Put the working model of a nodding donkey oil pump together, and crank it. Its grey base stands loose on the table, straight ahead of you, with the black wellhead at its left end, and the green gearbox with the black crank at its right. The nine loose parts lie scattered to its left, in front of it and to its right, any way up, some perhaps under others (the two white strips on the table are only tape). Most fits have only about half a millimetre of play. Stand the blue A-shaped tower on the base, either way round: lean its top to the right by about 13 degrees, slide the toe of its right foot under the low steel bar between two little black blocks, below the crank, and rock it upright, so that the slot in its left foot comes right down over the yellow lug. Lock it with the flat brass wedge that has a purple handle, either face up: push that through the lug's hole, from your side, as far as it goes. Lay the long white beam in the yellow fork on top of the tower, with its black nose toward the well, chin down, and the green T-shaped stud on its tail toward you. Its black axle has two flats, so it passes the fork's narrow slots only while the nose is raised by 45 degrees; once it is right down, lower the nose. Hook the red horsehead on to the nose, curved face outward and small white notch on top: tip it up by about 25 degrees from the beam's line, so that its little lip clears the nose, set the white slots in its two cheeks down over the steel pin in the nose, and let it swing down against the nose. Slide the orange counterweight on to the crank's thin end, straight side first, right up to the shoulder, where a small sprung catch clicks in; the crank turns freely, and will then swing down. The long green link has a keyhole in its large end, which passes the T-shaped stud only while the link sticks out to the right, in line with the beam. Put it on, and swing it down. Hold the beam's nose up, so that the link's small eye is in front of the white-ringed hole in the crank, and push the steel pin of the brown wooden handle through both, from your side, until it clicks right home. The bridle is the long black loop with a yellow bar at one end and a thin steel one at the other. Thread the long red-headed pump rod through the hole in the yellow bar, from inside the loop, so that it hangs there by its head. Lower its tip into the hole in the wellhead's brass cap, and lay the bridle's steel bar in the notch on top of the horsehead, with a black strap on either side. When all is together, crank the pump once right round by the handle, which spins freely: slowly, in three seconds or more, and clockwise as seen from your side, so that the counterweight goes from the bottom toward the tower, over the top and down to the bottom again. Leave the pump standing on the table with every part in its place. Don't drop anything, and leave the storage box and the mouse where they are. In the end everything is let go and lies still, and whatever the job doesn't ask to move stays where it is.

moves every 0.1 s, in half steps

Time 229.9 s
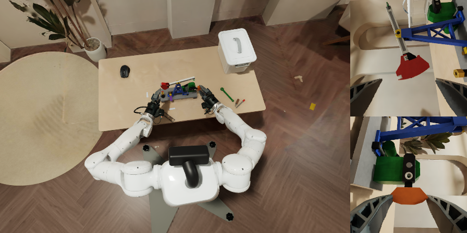C571 R542798409439502579498400501057e604746301 L477773388537501593496600500084e408743271

R480500495
R484500497
R490500498
R494500498
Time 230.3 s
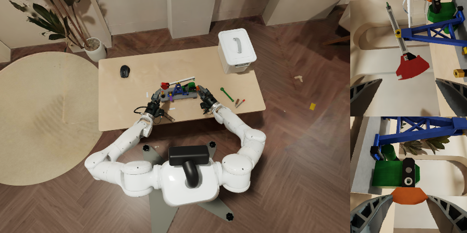C571 R541798409439502579499400501057e604746302 L477773388537501593496600500084e408743271

R494500498
R494500498
R494500498
R494500498
R494500498
R494500498
R494500498500498500516
R494500498500498500516
R494500498500500500514
